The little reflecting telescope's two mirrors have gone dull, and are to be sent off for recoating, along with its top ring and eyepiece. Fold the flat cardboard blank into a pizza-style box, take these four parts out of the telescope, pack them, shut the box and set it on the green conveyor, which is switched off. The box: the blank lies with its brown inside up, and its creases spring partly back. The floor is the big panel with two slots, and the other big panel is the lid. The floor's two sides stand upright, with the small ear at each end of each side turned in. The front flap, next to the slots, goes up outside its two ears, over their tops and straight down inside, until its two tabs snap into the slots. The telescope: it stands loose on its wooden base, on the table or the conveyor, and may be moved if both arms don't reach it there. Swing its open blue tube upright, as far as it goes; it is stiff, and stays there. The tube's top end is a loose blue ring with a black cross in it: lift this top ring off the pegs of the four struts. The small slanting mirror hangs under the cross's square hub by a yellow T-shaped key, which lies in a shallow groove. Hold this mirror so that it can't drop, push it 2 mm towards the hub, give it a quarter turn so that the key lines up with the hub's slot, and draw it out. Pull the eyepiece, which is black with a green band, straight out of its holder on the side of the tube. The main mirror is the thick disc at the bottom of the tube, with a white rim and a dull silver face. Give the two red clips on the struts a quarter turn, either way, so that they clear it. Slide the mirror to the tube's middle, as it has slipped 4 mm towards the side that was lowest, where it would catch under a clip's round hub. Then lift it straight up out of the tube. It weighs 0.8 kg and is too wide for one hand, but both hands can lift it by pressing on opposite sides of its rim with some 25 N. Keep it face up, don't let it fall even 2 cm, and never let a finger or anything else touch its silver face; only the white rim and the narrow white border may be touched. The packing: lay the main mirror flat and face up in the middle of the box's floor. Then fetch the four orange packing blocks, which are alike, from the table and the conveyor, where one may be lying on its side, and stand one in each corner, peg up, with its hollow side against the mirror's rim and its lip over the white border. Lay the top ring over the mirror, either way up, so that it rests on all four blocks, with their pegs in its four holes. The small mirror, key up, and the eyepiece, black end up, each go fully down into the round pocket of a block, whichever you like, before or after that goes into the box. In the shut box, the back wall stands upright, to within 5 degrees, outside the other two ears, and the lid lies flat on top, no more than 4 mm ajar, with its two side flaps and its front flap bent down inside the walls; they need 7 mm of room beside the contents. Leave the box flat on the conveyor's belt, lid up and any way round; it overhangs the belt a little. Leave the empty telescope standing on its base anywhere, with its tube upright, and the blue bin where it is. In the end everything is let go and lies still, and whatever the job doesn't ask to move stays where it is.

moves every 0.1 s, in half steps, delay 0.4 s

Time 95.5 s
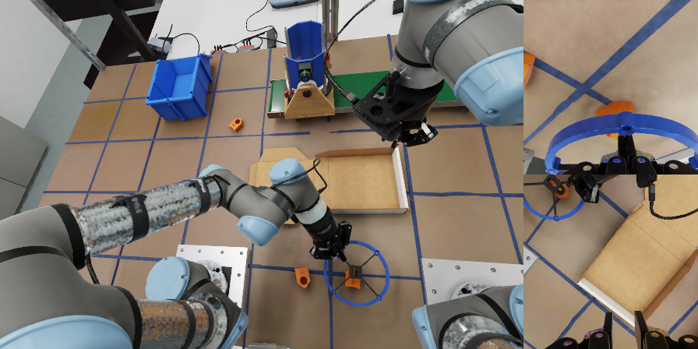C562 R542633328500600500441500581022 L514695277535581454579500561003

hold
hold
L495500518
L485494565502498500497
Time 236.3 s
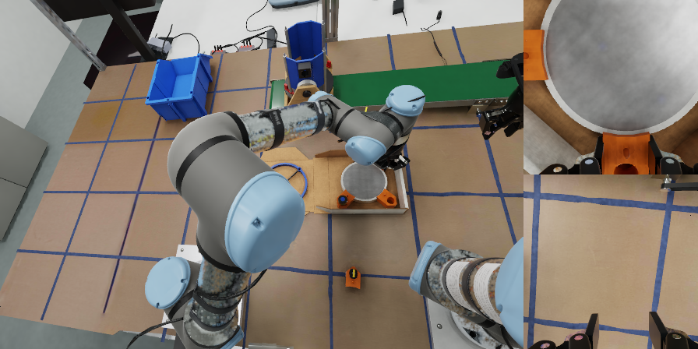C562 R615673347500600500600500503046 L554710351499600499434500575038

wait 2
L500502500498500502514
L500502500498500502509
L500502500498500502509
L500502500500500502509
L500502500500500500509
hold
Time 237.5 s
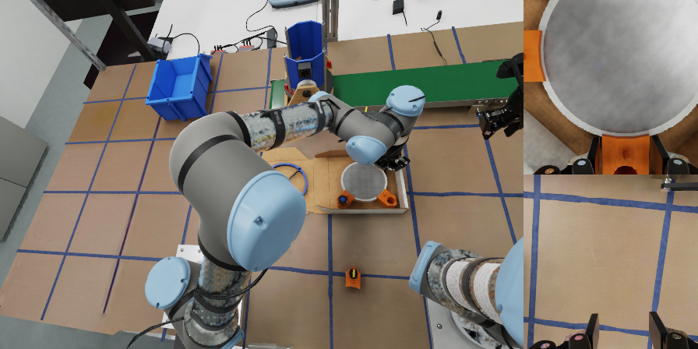C562 R615673347500600500600500503046 L553711351498600498434500575047

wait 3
L498486500
L500474500
L500464500
L500456500
L500452502
L500452502
L500450502
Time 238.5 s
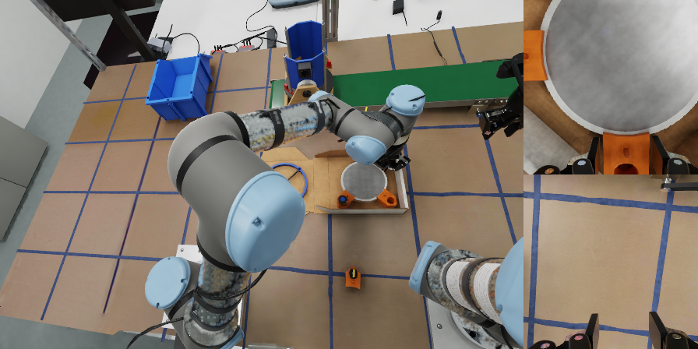C562 R615673347500600500600500503046 L553710351498600498434500575047

L500450500
L500450500
L502450500
L502448500
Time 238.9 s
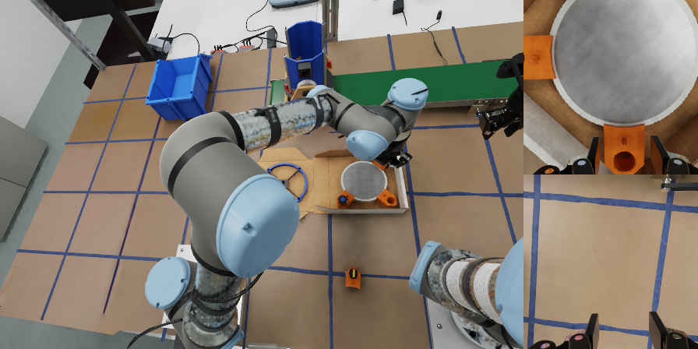C562 R615673347500600500600500503046 L553704351498600498434500575047

L502450500
L502462500
L502474500
L502486500
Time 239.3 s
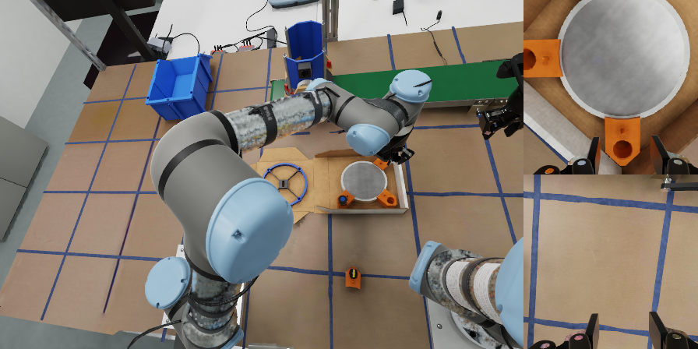C562 R615673347500600500600500503046 L553698351498600498434500575047

L502492500
L502496500
hold
hold
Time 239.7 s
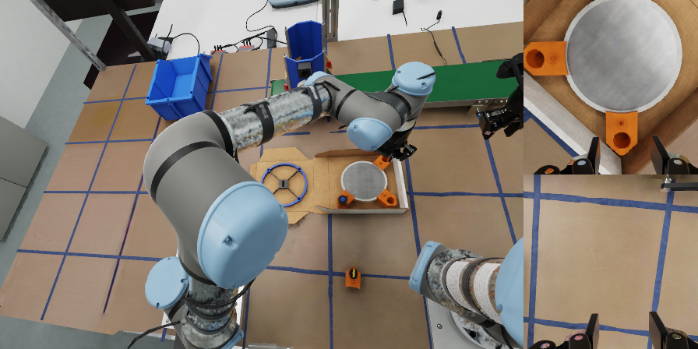C562 R615673347500600500600500503046 L553694351498600498434500575047

hold
hold
L497502492
L495500468500494500500
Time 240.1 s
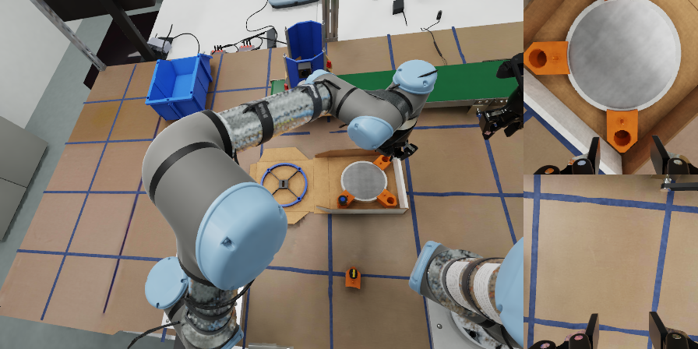C562 R615673347500600500600500503046 L554693351498600498434500575047

L492496432500486500500
L485490391500478500500
L476486349502468500500
L463486312502462500500
L446488286502454500500
L429490269502450500500
L412496262502448500500
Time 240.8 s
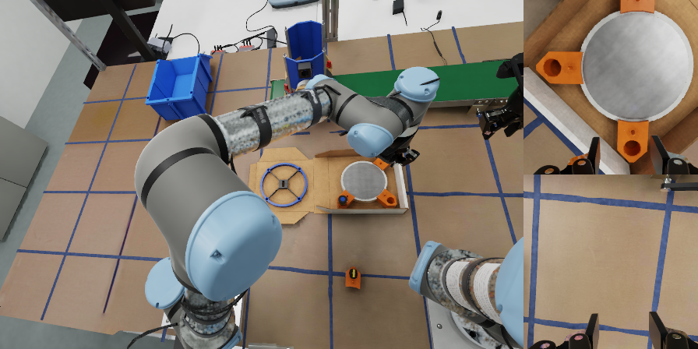C562 R615673347500600500600500503046 L553692342498600498429500571047

L398502266502448500500
L390506278502450500500
L387510299502452500500
L391514324502458500500
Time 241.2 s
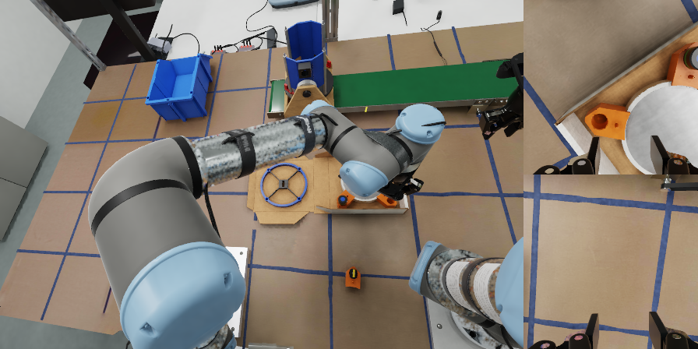C562 R615673347500600500600500503046 L546690316499600499417500556047

L406514357502464500500
L427512398500474500500
L450510434500482500500
L471506462500490500500
